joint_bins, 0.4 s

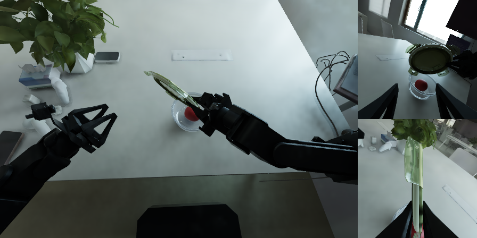R joints -88 33 90 -114 -64 -29 30, 608 16 225, 70 65 -29, 71 -60 36, 13. L joints 55 -71 -58 107 101 -14 -5, 581 237 227, 68 -74 2, -70 -63 35, 54. Torso joints 160. Base. Camera 389 66 576, 43 -3 -90, -5 -100 2

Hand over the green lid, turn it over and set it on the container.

126 134 139 128 159 140 124 0 127 100 129 132 139 112 116 154 128 128 128 128
